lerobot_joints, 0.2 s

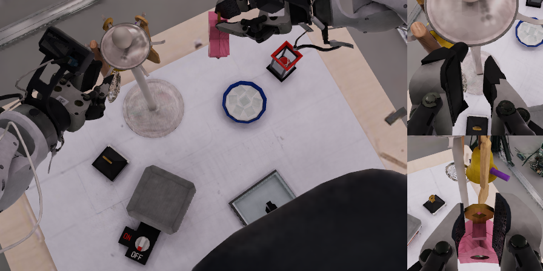R joints 25 -33 -47 -91 -14 -31 -23, 501 -150 398, 39 88 -25, 91 -41 0, 23. L joints -49 -77 79 -101 -27 -19 29, 498 64 390, 41 -71 -57, -87 -49 -1, 12. Camera 195 35 1134, 19 -10 -98, -45 -89 0
{"right_j1.pos": 25.2, "right_j2.pos": -32.5, "right_j3.pos": -46.6, "right_j4.pos": -91.4, "right_j5.pos": -13.5, "right_j6.pos": -31.3, "right_j7.pos": -22.8, "right_grip.pos": 19, "left_j1.pos": -48.8, "left_j2.pos": -77.3, "left_j3.pos": 79.0, "left_j4.pos": -101.0, "left_j5.pos": -26.5, "left_j6.pos": -19.1, "left_j7.pos": 29.0, "left_grip.pos": 10}

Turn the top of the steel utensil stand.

{"right_j1.pos": 25.2, "right_j2.pos": -32.5, "right_j3.pos": -46.6, "right_j4.pos": -91.4, "right_j5.pos": -13.5, "right_j6.pos": -31.3, "right_j7.pos": -22.8, "right_grip.pos": 7, "left_j1.pos": -48.8, "left_j2.pos": -77.1, "left_j3.pos": 79.0, "left_j4.pos": -101.1, "left_j5.pos": -26.5, "left_j6.pos": -19.2, "left_j7.pos": 29.2, "left_grip.pos": 11}
